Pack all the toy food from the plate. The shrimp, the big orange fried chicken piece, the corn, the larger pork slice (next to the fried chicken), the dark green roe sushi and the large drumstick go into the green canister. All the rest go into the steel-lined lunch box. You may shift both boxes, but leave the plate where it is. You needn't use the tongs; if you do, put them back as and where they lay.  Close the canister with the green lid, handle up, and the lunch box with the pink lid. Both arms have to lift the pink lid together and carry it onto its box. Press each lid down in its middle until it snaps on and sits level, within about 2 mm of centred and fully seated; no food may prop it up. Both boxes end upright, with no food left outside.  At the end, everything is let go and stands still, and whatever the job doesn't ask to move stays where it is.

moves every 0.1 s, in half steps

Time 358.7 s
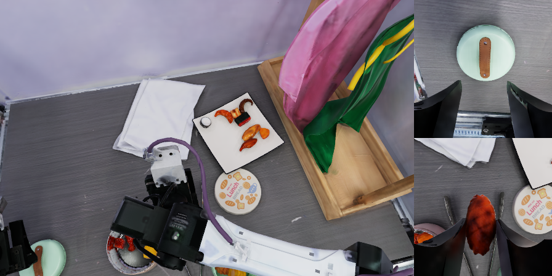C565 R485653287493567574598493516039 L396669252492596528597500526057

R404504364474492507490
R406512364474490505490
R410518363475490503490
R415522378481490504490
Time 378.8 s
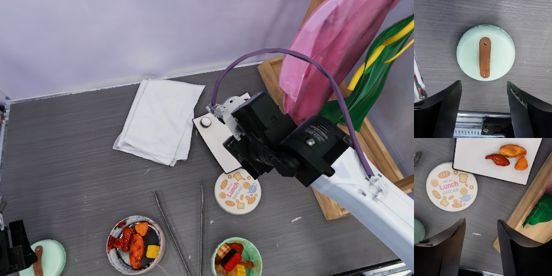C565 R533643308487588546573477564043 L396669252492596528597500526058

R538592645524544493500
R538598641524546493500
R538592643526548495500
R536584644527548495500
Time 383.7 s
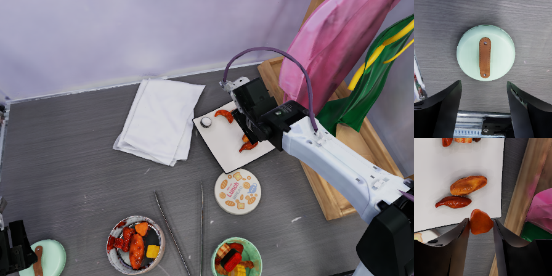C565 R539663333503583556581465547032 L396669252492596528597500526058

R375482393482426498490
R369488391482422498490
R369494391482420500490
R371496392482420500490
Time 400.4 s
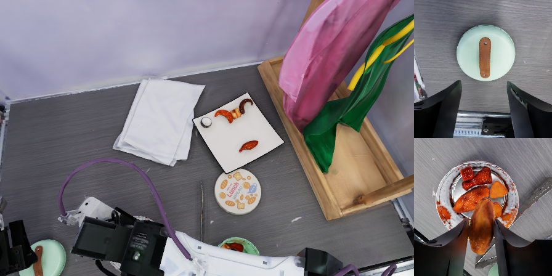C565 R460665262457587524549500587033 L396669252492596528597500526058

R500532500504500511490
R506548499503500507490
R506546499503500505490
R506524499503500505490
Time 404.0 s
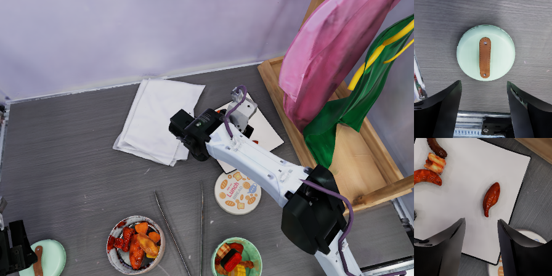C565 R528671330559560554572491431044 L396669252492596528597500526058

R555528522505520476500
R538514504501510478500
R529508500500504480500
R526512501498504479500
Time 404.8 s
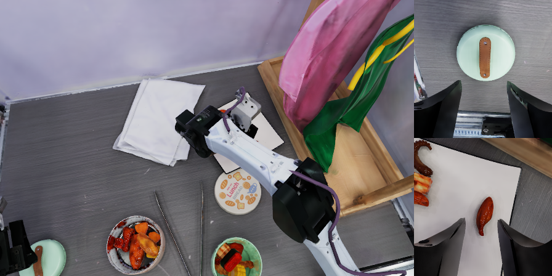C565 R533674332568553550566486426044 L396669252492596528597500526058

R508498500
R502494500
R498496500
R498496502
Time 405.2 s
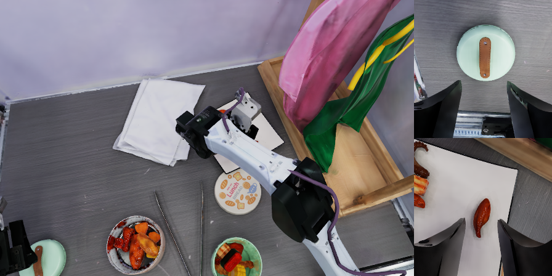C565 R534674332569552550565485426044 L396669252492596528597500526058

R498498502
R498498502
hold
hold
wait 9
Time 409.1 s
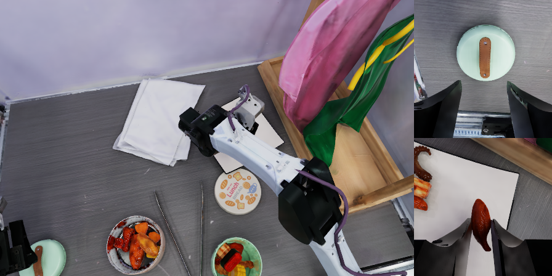C565 R533671332566554553568486428026 L396669252492596528597500526058

R361442412494446511490
R350456396492436511490
R351468392490432510490
R354476396489432512490
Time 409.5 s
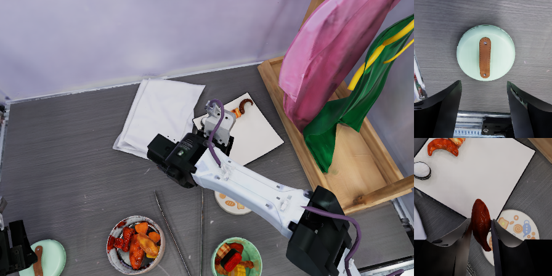C565 R513662315545558568587486453026 L396669252492596528597500526058

R355482399489432512490
R352488398489432512490
R344492396489430512490
R336500395491430512490
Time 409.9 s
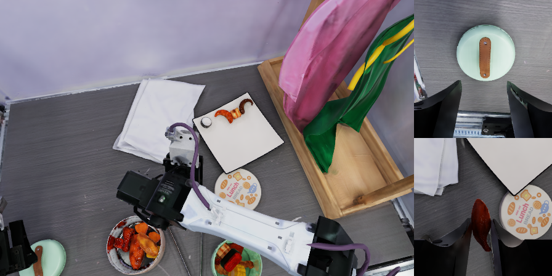C565 R496660302522563574598488481026 L396669252492596528597500526058

R334506392491430514490
R332506392490430516490
R331508390490428518490
R331512388490430518490
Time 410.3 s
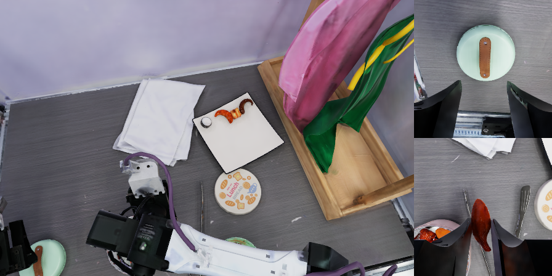C565 R474660283491568573598492520026 L396669252492596528597500526058

R330518385490430516490
R352534396492440511490
R374550407493450507490
R415546437495468503490
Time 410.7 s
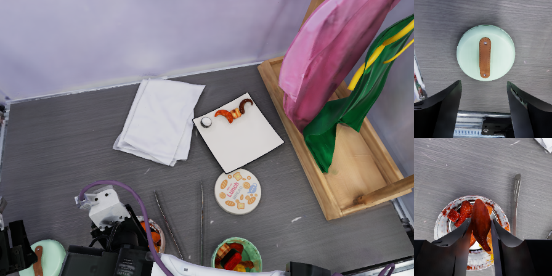C565 R457663269470570565589496546026 L396669252492596528597500526058

R440532463497480505490
R455516481498490508490
R458508485498494510490
R462510486498494510490
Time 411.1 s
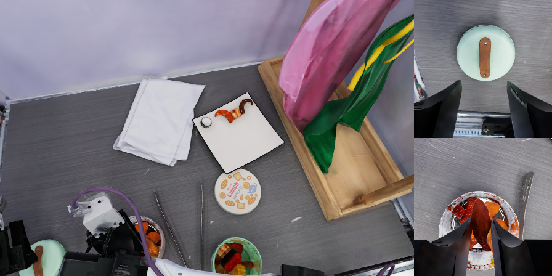C565 R455664267468571563587496549026 L396669252492596528597500526058

R462510486498496510490
R468514487499496506490
R476514489
R488508491
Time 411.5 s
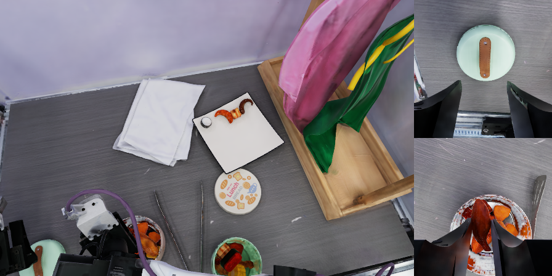C565 R451666266465571562586498551026 L396669252492596528597500526058

R497500495
R500494500
R502494502
R504494503
R502494502
R504494503
R502494502
R502496502
R502496500
R504496503
R504496503
R504496501
R504496501
R504496503
R504496501
R504496501
R507496493
R511496486
R509524488
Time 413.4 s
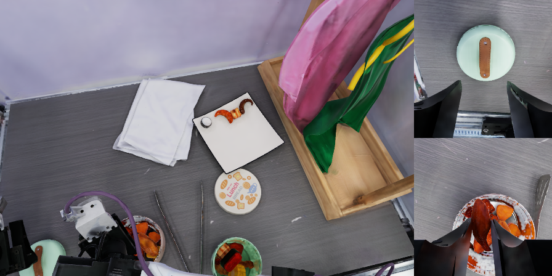C565 R451667265464571561586498552026 L396669252492596528597500526058

R507550487
R500572492
R491580496
R484556497500502508490
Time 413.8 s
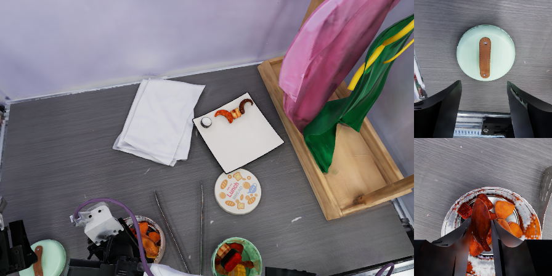C565 R452675264466572561585497552026 L396669252492596528597500526058

R484540497500502508490
R489530496
R495530495
R499532496
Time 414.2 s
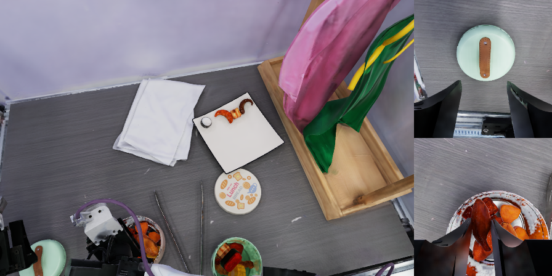C565 R450675264463570561586500552026 L396669252492596528597500526058

R501532494
R503528495501502496514
R503524496501500496511
R502520498501500496510
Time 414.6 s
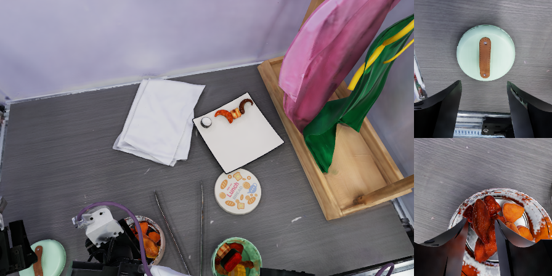C565 R450677263463570561586500552036 L396669252492596528597500526058

R504514503
R503508505
R503502505
R507458504
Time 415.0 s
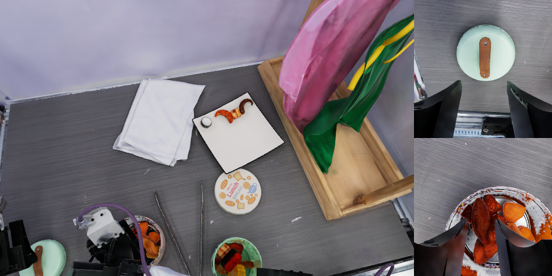C565 R450679263464571561586499552037 L396669252492596528597500526058

R512418502
R514398501501500496500
R510380502501500496500
R504358503501502504500
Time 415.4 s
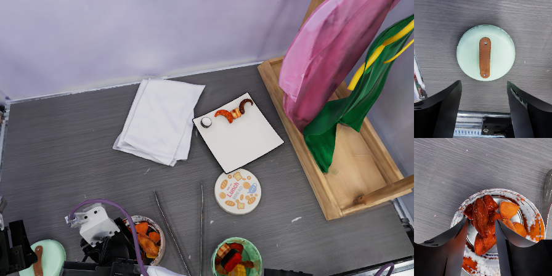C565 R450672263465571561586498552037 L396669252492596528597500526058

R505352505502504509500
R530392533504514509514
R556434563506526509514
R596468599505540503511
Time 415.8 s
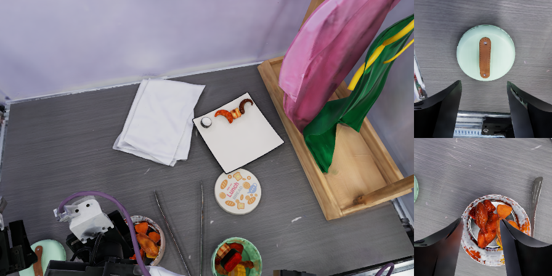C565 R450658265463568563587501549050 L396669252492596528597500526058

R614460630507550507500
R616436653511556517500
R616426653514558521500
R611428643516556522500
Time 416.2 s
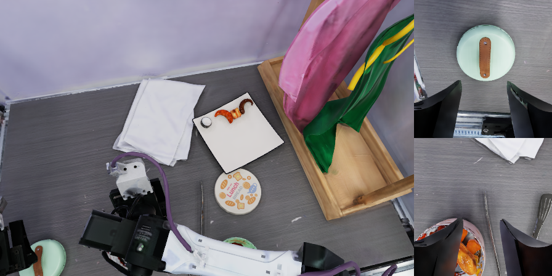C565 R468661284483568572597497526050 L396669252492596528597500526058

R609438637514554519500
R611464635513554515500
R613484638512554513500
R613486638514556513500
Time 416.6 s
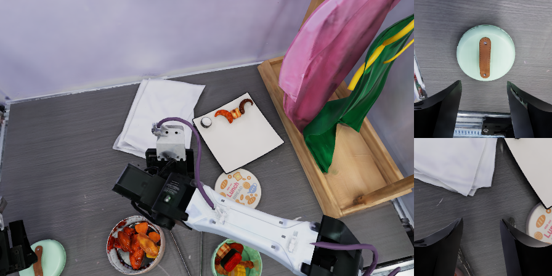C565 R486661308503563577600501495050 L396669252492596528597500526058

R608478639515554515500
R607484636517554516500
R607500634516554513500
R610520631512554509500
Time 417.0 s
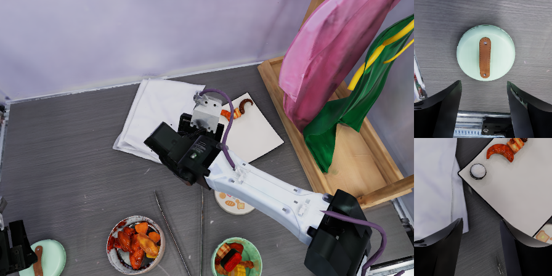C565 R503661328521559578595508468050 L396669252492596528597500526058

R610534629511554506500
R608532629511554506500
R611522627511554506500
R599518612509548504500
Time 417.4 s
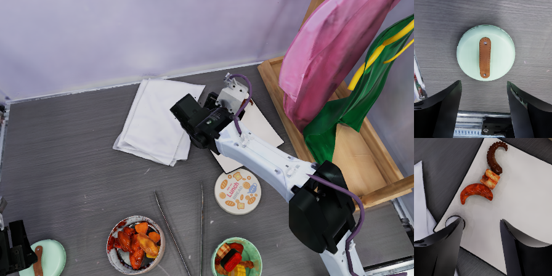C565 R518670348540557571582512444050 L396669252492596528597500526058

R593522595506540501500
R565514552502526498500
R541500521499514496500
R522484502499506496500
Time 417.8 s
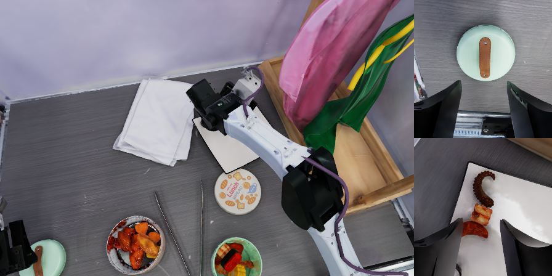C565 R528676358549557566574513434050 L396669252492596528597500526058

R508474500
R508474500
R508476500
R508478500
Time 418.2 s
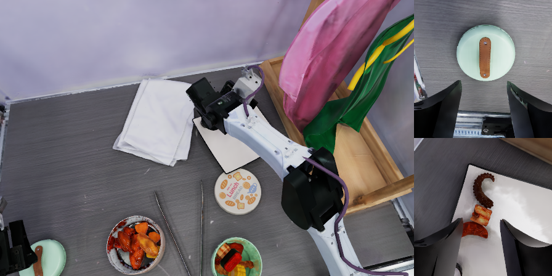C565 R528674358550557566574513433050 L396669252492596528597500526058

R506484499
R506490499
R504492501
R502492502
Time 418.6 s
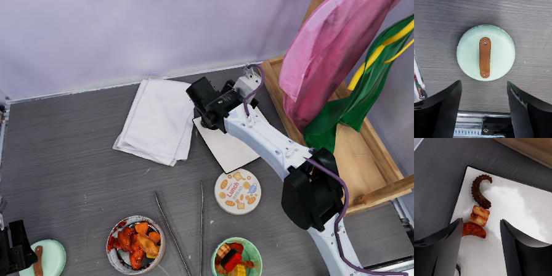C565 R529674358551556565573511433050 L396669252492596528597500526058

R502494502
R502494502
R502494502
R500494502
R500494502
R498494502
R500494502
R498494502
R500494502
R498494502
R500494502
R498494502
R498496502
R498496502
R500518512502490502500
R501542525502480502500
R502566529500480502500
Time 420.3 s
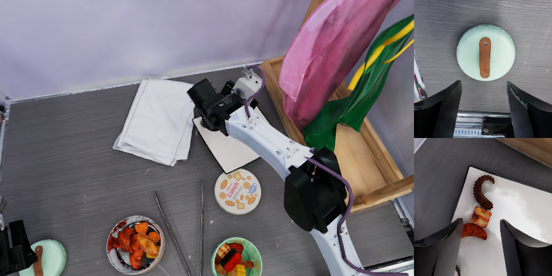C565 R529676359549555568576512436050 L396669252492596528597500526058

R499582535500484502500
R494564529499490504500
R491560514495492503500
R492564498490492500500
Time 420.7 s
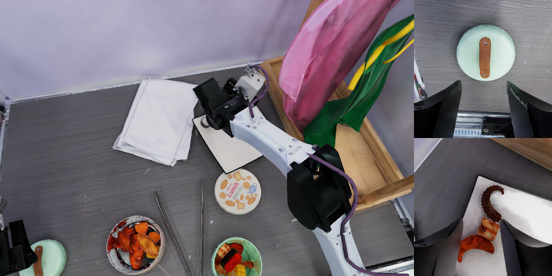C565 R529676364546552572577518438050 L396669252492596528597500526058

R495568493486492497500
R496570489484492497500
R499572487484492497500
R499568487484494497500
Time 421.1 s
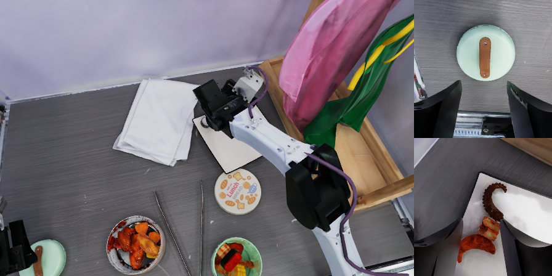C565 R529678364545553572578517440050 L396669252492596528597500526058

R500552490488496498500
R499524496494498499500
hold
hold
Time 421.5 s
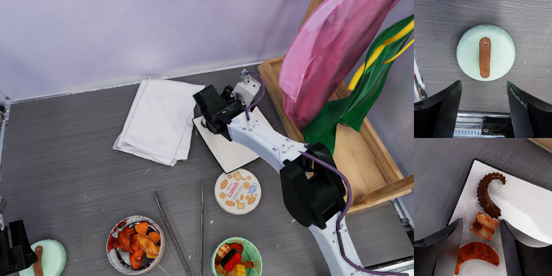C565 R529685363544556570579512440050 L396669252492596528597500526058

hold
R500498500500502502460
R502498500500500502460
R502496500500502502461
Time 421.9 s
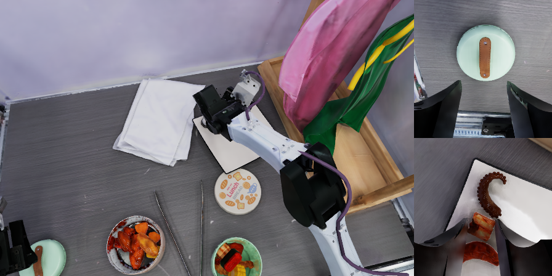C565 R529685363544556570579512441036 L396669252492596528597500526058

R502496498500502500465
R502496500500502500465
R502498498500502500465
R504454482
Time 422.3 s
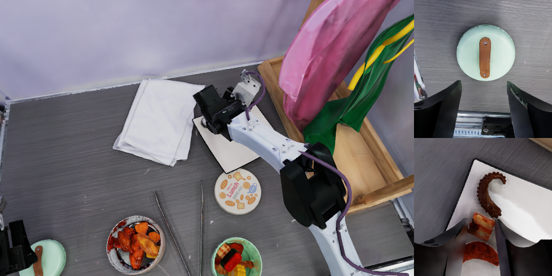C565 R529685363544556570579513440036 L396669252492596528597500526058

R505412466498502498490
R487382442498496500490
R465354432504490503490
R429362408509478506490
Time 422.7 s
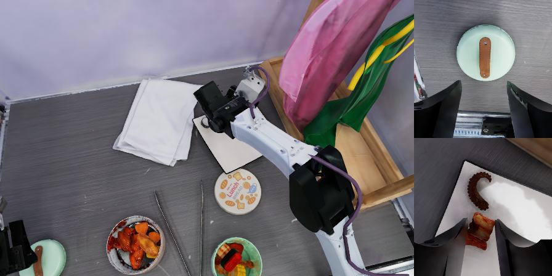C565 R529675356544558568579510440036 L396669252492596528597500526058

R399396377507466504490
R392442349498460498490
R393466347495458497490
R400470353495460497490
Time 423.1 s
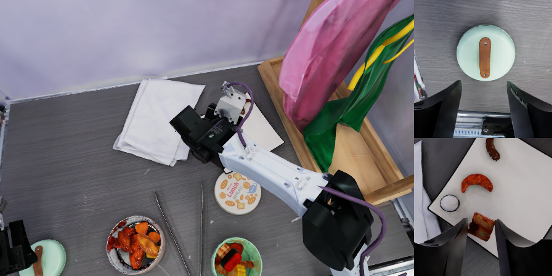C565 R514668334531560574590507457036 L396669252492596528597500526058

R410462355496462497490
R405450356498462502490
R401442357499462504490
R401458355498462502490
